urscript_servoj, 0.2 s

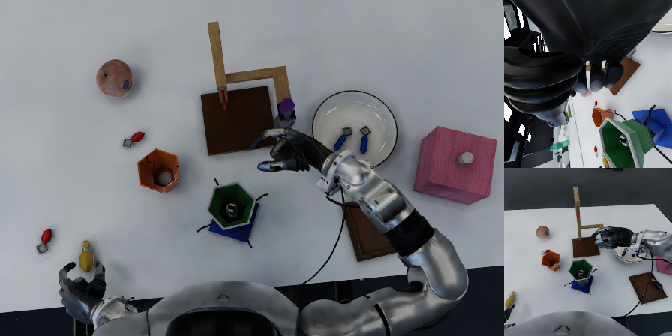R joints -43 -76 42 -19 77 32 13, 282 -53 225, -28 95 -11, -89 -22 41, 37, tips -14 -73 137, -13 -122 135, 0 -77 86, 15 -79 83, 27 -83 74. L joints 56 -1 1 -43 9 41 35, 119 284 36, 80 1 -60, -5 100 -4, 42, tips -2 70 135, -4 125 132, 6 81 80, 21 84 75, 35 84 71. Camera 69 -38 956, 26 0 -97, -1 -100 0
servoj([-0.7436, -1.3238, 0.7271, -0.3361, 1.3489, 0.5552, 0.2356]) # right
rq_move(151) # right
set_thumb([-0.014, -0.073, 0.137]) # right
set_index([-0.013, -0.122, 0.135]) # right
set_middle([0.000, -0.077, 0.086]) # right
set_ring([0.015, -0.079, 0.083]) # right
set_little([0.027, -0.083, 0.074]) # right
servoj([0.9840, -0.0209, 0.0120, -0.7499, 0.1617, 0.7241, 0.6039]) # left
rq_move(137) # left
set_thumb([-0.002, 0.070, 0.135]) # left
set_index([-0.004, 0.125, 0.132]) # left
set_middle([0.006, 0.081, 0.080]) # left
set_ring([0.021, 0.084, 0.075]) # left
set_little([0.035, 0.084, 0.071]) # left

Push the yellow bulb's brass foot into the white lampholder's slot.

rq_move(137) # right
set_thumb([-0.013, -0.073, 0.137]) # right
set_index([-0.013, -0.121, 0.135]) # right
servoj([0.9950, -0.0358, 0.0118, -0.7321, 0.1767, 0.7347, 0.6312]) # left
rq_move(142) # left
set_middle([0.006, 0.081, 0.079]) # left
set_ring([0.021, 0.083, 0.075]) # left
